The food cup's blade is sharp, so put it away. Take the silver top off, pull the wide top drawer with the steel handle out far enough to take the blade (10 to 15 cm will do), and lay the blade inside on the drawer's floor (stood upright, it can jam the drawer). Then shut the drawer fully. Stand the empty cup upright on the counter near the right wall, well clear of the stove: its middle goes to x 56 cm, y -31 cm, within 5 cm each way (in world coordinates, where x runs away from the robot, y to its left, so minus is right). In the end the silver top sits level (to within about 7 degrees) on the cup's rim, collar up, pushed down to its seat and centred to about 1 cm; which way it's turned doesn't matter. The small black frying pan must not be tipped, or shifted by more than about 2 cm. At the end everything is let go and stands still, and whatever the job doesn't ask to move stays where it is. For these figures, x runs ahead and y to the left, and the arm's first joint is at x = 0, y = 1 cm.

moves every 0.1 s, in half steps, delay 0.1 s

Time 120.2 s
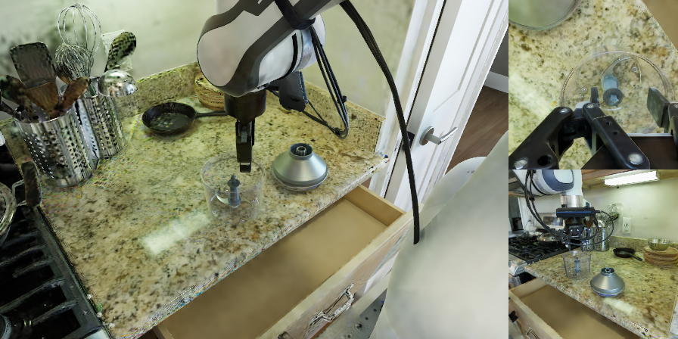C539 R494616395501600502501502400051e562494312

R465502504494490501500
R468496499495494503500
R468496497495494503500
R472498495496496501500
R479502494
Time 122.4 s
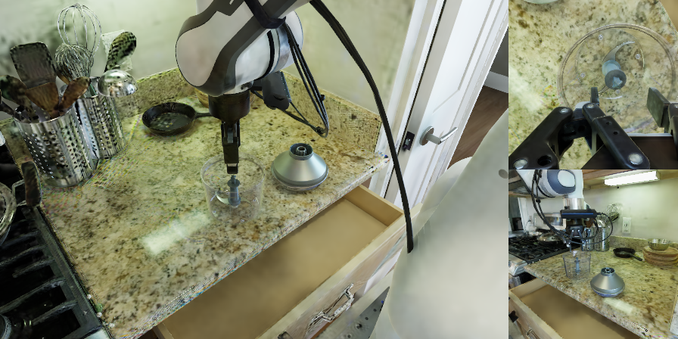C539 R489616395500600500505500400051e556493315

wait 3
R502530500500500500494
R502556502500500500494
R499572506500500502495
R496580511
R493580515
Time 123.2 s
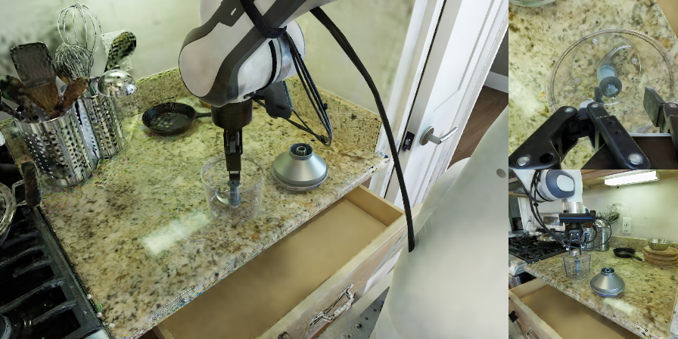C539 R490623393500600499504499400045e554494317

R493576517
R491556517
R491538517
R489522516
R489512516
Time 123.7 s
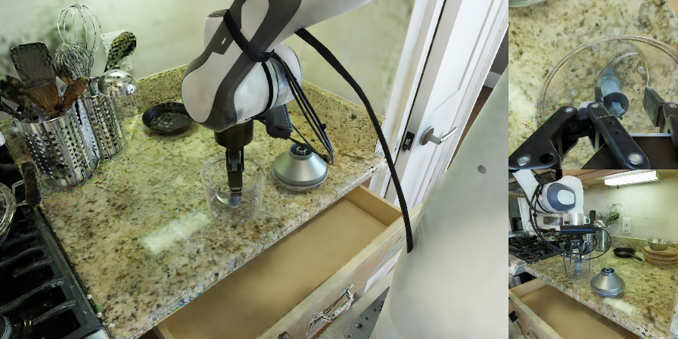C539 R490631394500600499504499400044e549494321

R492510513
R494506509
R495504505
R493500503
R496500501
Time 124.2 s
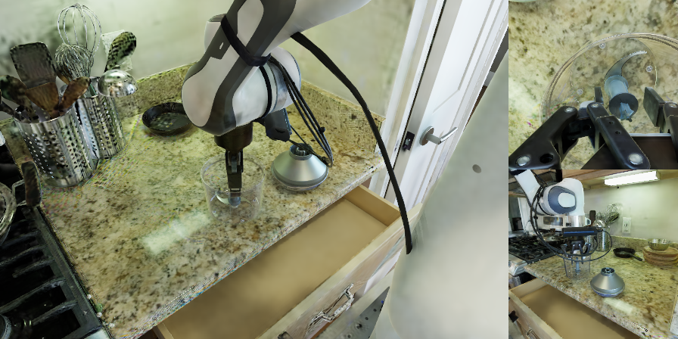C539 R490632395500600500505500400044e547494322

hold
hold
hold
R500498500500502500460
R500498500500500500460
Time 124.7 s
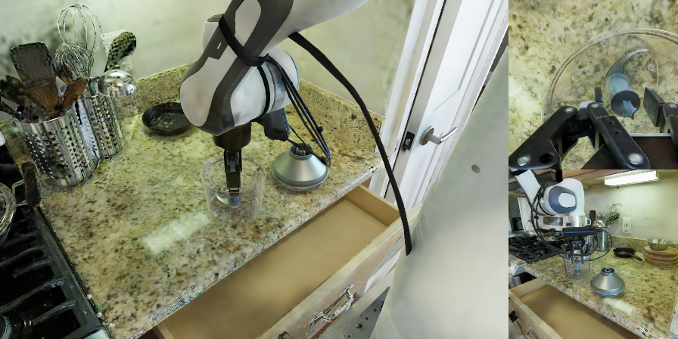C539 R489632395500600500505500400041e547495322

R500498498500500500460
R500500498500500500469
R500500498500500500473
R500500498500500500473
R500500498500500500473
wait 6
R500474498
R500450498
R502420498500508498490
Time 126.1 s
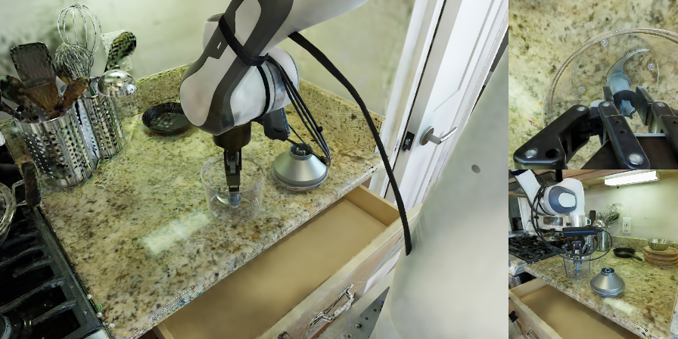C539 R489632396499600500505500400028e548494321

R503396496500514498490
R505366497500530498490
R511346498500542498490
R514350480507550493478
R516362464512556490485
